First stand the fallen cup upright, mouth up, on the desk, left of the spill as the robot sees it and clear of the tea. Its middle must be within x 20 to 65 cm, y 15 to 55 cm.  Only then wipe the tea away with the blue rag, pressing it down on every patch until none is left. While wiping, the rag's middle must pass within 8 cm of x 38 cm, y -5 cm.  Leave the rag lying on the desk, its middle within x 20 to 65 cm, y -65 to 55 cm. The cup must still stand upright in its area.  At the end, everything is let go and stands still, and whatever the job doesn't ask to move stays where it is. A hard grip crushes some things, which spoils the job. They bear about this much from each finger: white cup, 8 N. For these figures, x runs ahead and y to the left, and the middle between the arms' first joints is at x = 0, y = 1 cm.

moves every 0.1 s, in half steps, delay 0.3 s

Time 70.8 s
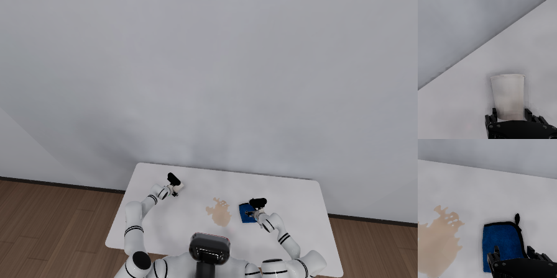C550 R574811357496588547600500509059e605731273 L443822397505590544575526439058e422719319

hold
L500500500500500500495
L500500500500500500495
L500500500500500500495
hold
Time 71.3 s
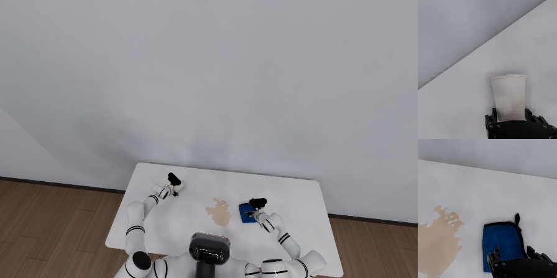C550 R574811357496588547600500509059e605731273 L444823398505590544575526439057e423720319

hold
hold
L500494500
L500488500
L497484500
L493482500
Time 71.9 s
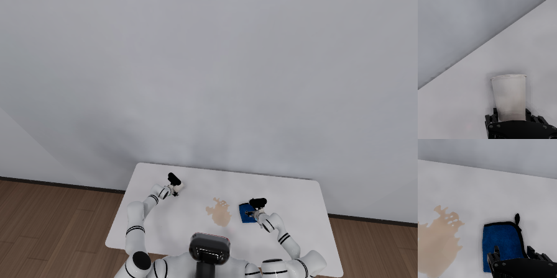C550 R574811357496588547600500509059e605731273 L444823398506590544575525439055e423719319

L494488501
L493496500
L496500499
L496500499
L496500499
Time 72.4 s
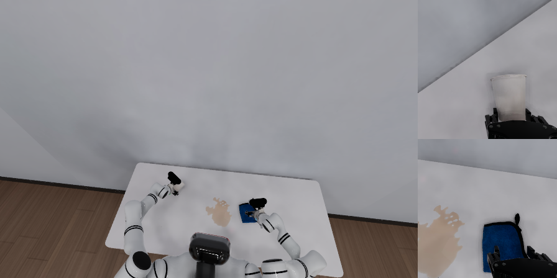C550 R574811357496588547600500509059e605731273 L445820398506590544575525439055e421718319

L496500499
L496500499
hold
hold
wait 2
L499502487
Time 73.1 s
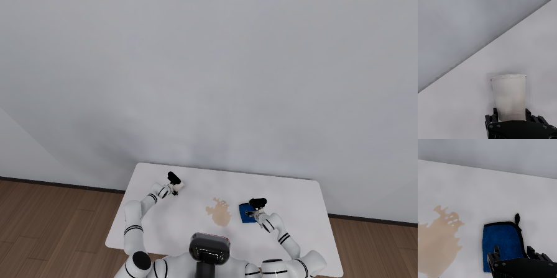C550 R574811357496588547600500509059e605731273 L444820398505590544575526439055e420718319

L496502475
L489502456
L485500445
L484500440
L481500440
L482500439
L483502437e457516453
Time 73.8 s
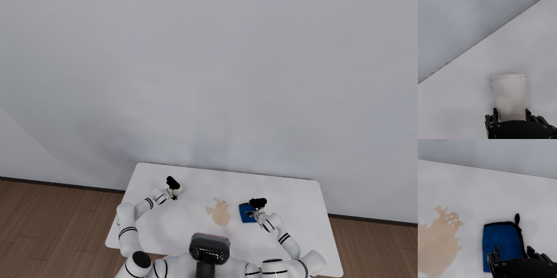C550 R574811357496588547600500509059e605731273 L443820387506590544575525439055e412717314

L485502438e462520449
L484504435
L484504435
L486500439
L488500450
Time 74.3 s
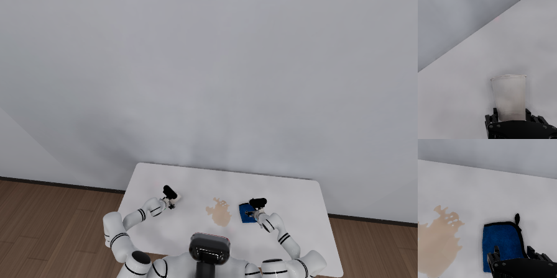C550 R574811357496588547600500509059e605731273 L440820372505590544575525439055e402719305

L490500462
L494508481e496516475
L497516493e504518483
L502518497
L504516498
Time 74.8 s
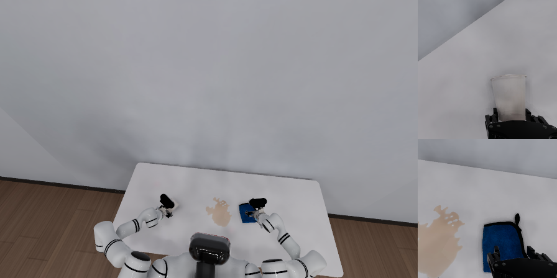C550 R574811357496588547600500509059e605731273 L438820361505590544574526438055e397720297

L503508500500500500504
L503504500
hold
L504502501
hold
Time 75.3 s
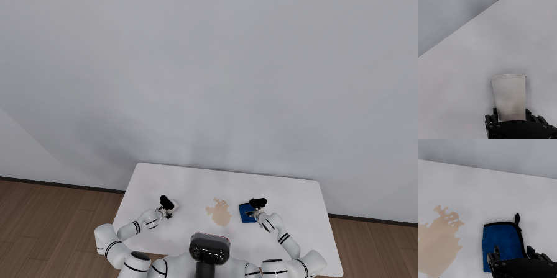C550 R574811357496588547600500509059e605731273 L437822361505590544575526439057e397723295

hold
L501492496
L500484493
L496474488495498504500
L491470481490494508500
L499466492482494515500
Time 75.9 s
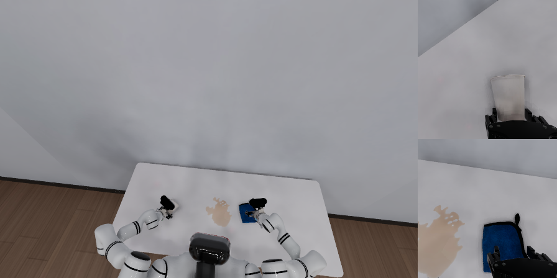C550 R574811357496588547600500509059e605731273 L438821360505590544574526438058e398722297

L504470498476492520500
L513472509476492520500
L519478508475494519500
L516484509475494519500
L516488511475492519500e591500559
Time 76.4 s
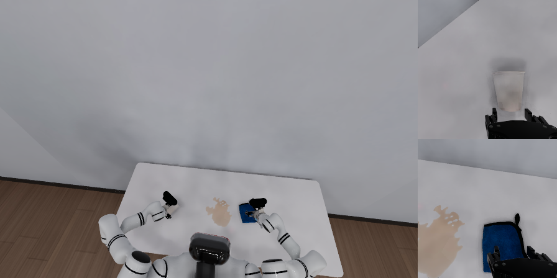C550 R574811357496588547600500509059e605731273 L437815357490596527575525440058e404718307

L518494510473492520500e604504551
L518500505472492519500
L519502504478494514500
L517500504486494510500
L512500501494496505500
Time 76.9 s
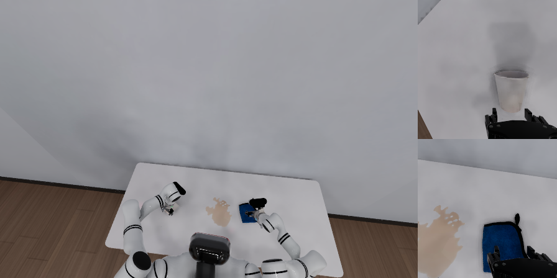C550 R574811357496588547600500509059e605731273 L438813359471596503575525438058e424716321

L507500500
L504502498
hold
hold
hold
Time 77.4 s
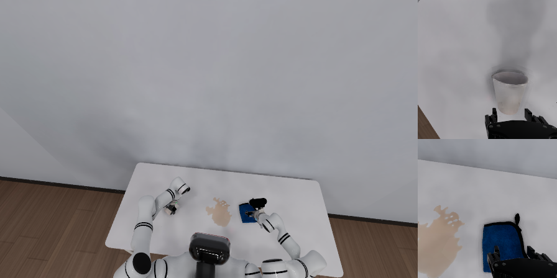C550 R574811357496588547600500509059e605731273 L440813360466594496575525439058e437716325

hold
L501510496
L500520493498498499500
L496528492
L492528494
L492524497
L494518498
L496516499
